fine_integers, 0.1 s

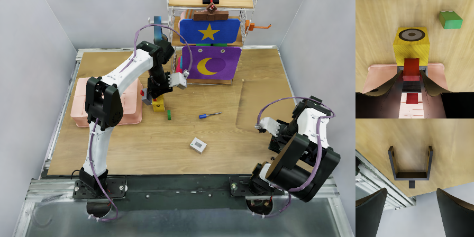R 129 -438 74, 0 0 -100, 90 -44 0, 82. L 384 89 104, 2 -12 -99, -100 -1 -2, 25. Camera -167 -19 861, 49 2 -87, -1 -100 -2
12869,-43797,7406,-26685,-16549,-37,8151,38398,8899,10421,21773,-21520,1540,2544

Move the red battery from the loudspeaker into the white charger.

12851,-43812,7405,-26677,-16555,-30,8152,36849,7780,14431,22386,-20933,1544,0
